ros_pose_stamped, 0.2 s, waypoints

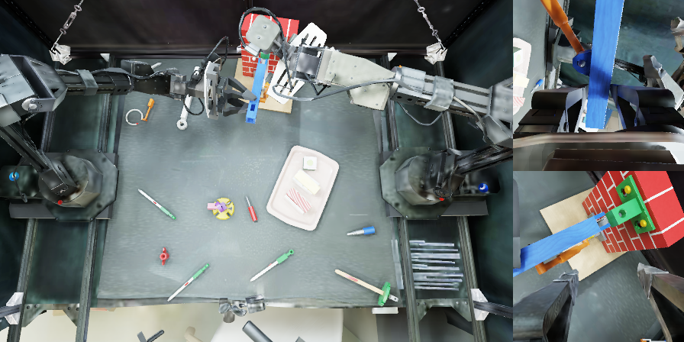R 216 -73 278, 54 26 -80, 76 -55 34, 49. L 160 -9 210, -19 -98 -2, 28 -7 96, 23. Camera -165 -10 877, 23 -1 -97, -1 -100 1
right_pose: {position: {x: 0.2158, y: -0.0727, z: 0.2775}, orientation: {x: 0.821, y: 0.476, z: 0.316, w: 0.025}}
right_gripper: {position: 0.0486}
left_pose: {position: {x: 0.1601, y: -0.0089, z: 0.2096}, orientation: {x: 0.713, y: 0.040, z: -0.168, w: 0.679}}
left_gripper: {position: 0.0229}

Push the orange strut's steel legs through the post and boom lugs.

right_pose: {position: {x: 0.2160, y: -0.0728, z: 0.2774}, orientation: {x: 0.821, y: 0.475, z: 0.316, w: 0.025}}
right_gripper: {position: 0.0499}
left_pose: {position: {x: 0.1555, y: -0.0083, z: 0.2037}, orientation: {x: 0.715, y: 0.023, z: -0.151, w: 0.682}}
left_gripper: {position: 0.0000}
